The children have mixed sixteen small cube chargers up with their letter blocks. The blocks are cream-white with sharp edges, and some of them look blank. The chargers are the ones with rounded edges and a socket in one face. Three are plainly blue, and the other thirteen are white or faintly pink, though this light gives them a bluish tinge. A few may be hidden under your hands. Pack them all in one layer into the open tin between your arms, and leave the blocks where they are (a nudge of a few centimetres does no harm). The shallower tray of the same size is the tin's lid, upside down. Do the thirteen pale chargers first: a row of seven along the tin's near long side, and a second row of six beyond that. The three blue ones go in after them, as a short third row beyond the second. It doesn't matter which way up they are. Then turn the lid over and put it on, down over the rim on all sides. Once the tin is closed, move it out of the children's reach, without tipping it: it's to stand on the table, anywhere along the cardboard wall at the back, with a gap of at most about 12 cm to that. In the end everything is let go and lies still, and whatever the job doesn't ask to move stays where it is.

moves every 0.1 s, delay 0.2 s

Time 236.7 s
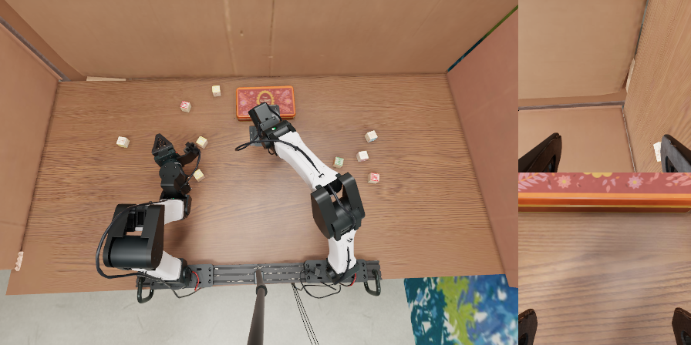C573 R510714351498589545600501503086 L422701340455513588505599488059

done
